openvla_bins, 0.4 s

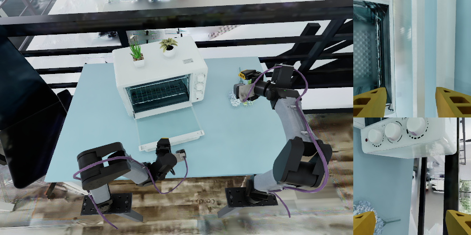R 278 -150 823, -54 -35 77, -13 -87 -48, 61. L -45 125 912, 15 -60 79, 11 80 58, 44. Camera 893, -2 -54 -84

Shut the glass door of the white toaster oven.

128 128 128 128 128 128 163 123 110 125 126 130 128 124
